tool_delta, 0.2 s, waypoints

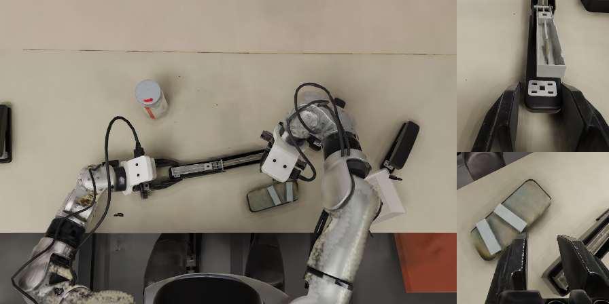R 108 785 90, -29 81 -51, -88 -1 48, 24. L -84 846 93, 89 44 16, 19 -1 -98, 29. Camera 855, 3 99 16, 100 -3 0

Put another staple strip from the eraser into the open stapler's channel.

R500491504515495482499 L500500500500500500471
